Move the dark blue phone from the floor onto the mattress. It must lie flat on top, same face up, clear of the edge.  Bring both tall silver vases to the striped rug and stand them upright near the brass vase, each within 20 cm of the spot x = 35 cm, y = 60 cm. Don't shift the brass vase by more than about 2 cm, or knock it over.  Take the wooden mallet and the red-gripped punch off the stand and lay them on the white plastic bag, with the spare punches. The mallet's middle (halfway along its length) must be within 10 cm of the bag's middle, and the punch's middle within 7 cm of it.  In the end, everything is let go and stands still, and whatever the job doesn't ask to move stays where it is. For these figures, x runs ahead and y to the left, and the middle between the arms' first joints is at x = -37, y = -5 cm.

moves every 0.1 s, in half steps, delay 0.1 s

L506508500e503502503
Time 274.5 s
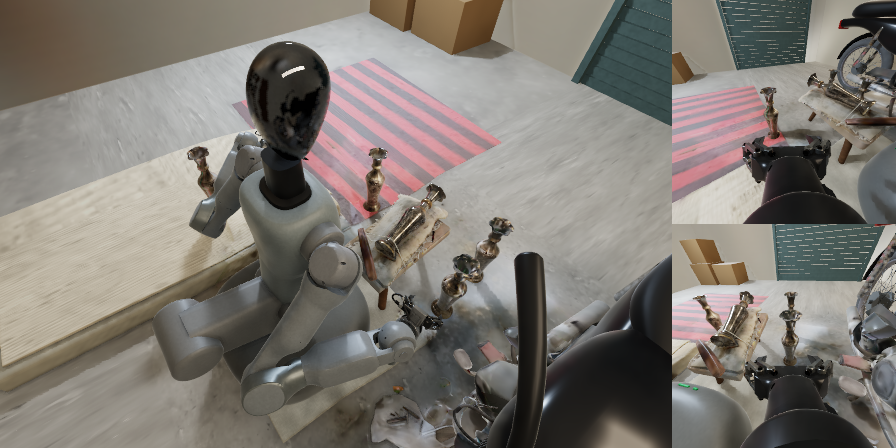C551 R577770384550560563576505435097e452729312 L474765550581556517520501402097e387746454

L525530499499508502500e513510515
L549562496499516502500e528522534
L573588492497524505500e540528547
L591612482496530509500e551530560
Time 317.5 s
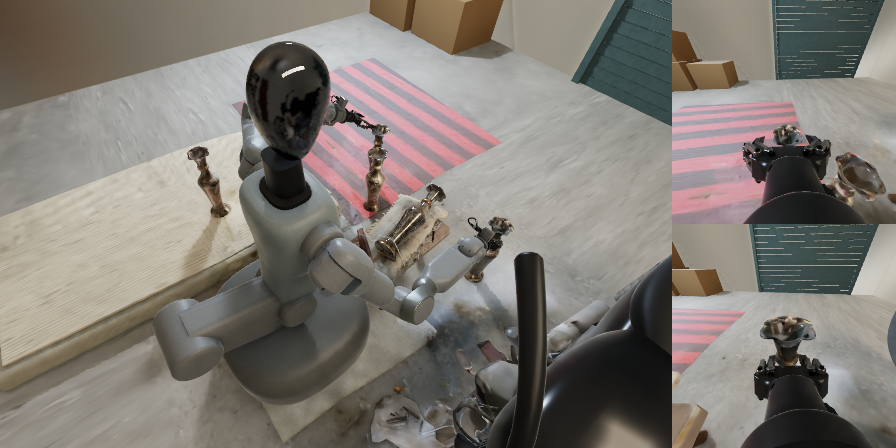C551 R670798474565551556565499424052e552748373 L545760628574550545551500414096e423695538

R493456498
R482450487
R478448475505502495490
R472462468e485512440
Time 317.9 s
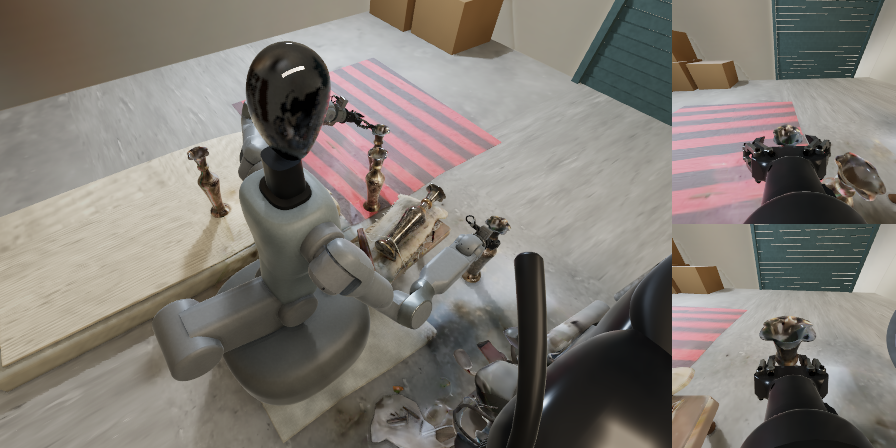C551 R665795473564553555566499425052e550750370 L545760628574550545551500414096e423695538

R468470468e488508437
R466472468
R464476469
R463474471
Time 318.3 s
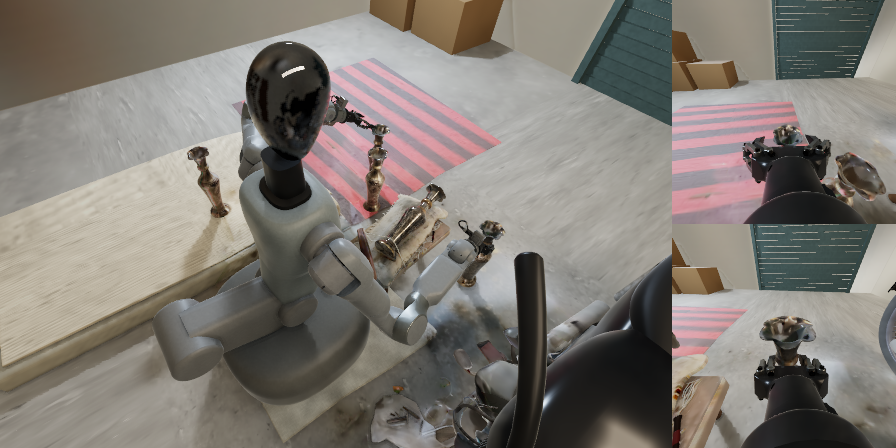C551 R656794466564553555565499424052e545753358 L545760628574550545551500414096e423695538

R468472468
R470472467e486498444
R468474468e489494441
R466476468
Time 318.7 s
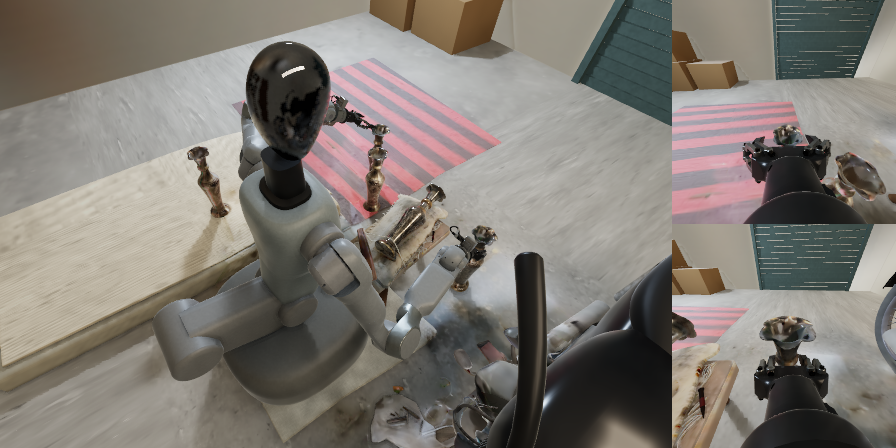C551 R647794459564553555565500424052e539755349 L545760628574550545551500414096e423695538

R462478469
R464476469
R470474467e488486445
R488476480e507482459
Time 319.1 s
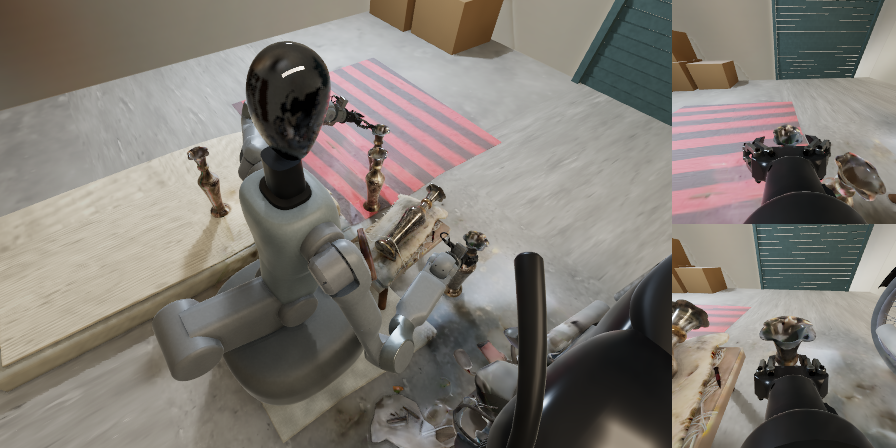C551 R638794452564553555565500424052e534755339 L545760628574550545551500414096e423695538

R487484485
R483490484
R481496485
R497486490e512484476
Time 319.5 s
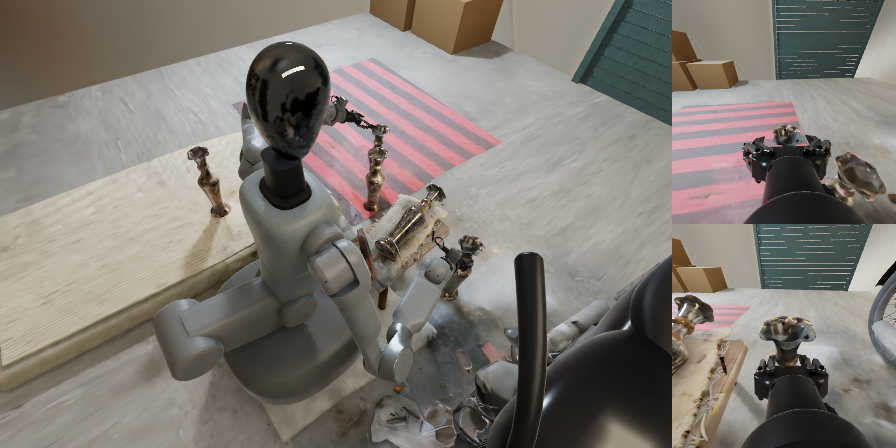C551 R632796448564553556566500425052e533752332 L545760628574550545551500414096e423695538

R508486498e522482481
R510494499
R508500500
R508500500
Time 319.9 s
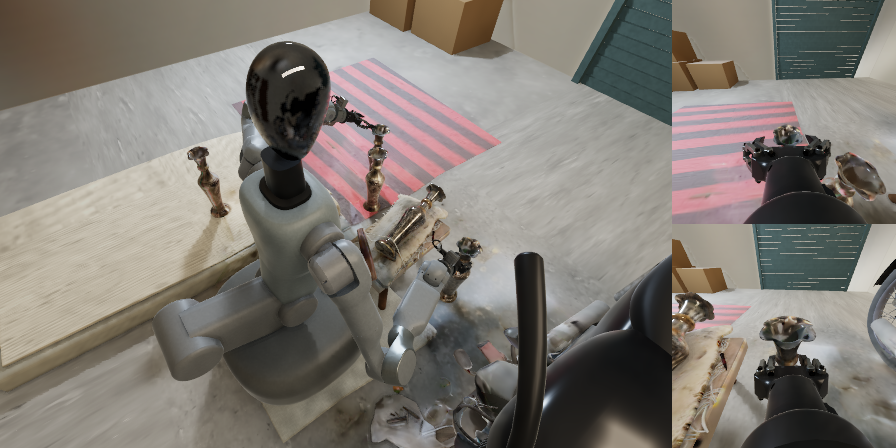C551 R631797447565552556565500424052e534750329 L545760628574550545551500414096e423695538

R509496502e515490494
R507496502e517488493
R504502501
R504504499
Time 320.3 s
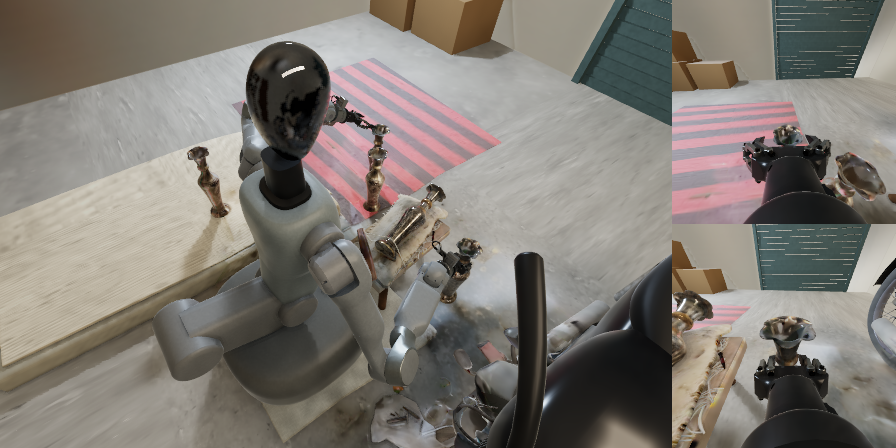C551 R632798448565551556565500424052e535749329 L545760628574550545551500414096e423695538

R501504498
R501504498
R501504498
R499504498
R499504498
R499504498
R501504498
R501504498
R499504498498500501540
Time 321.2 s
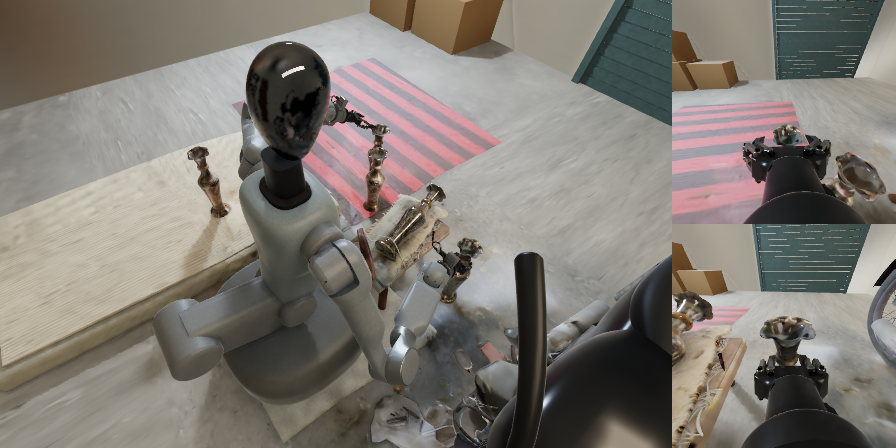C551 R632798448566550556565500424052e536749329 L545760628574550545551500414096e423695538

R499504496498500501540
R501502498500500500540
R502498499500500500521
R502498499500500500507
